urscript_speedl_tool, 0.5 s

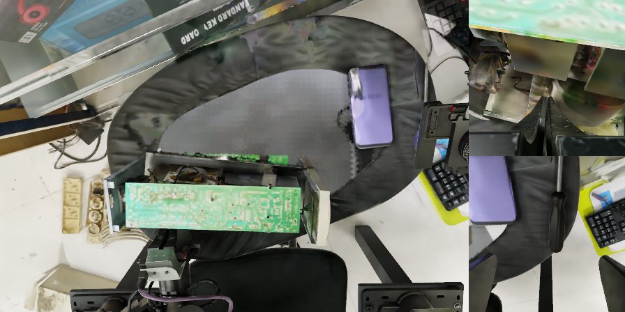R 297 646 -84, -1 94 33, 100 -1 7, 86. L -158 723 -231, -13 18 98, 99 -5 14, 0. Camera 784, -6 98 -18, 100 6 0

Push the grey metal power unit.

speedl(in_tool([0.000, 0.000, 0.000, 0.00, 0.00, 0.00]), a=5) # right
rq_move(0) # right
speedl(in_tool([-0.011, -0.016, -0.008, 0.06, -0.02, 0.12]), a=5) # left
rq_move(255) # left
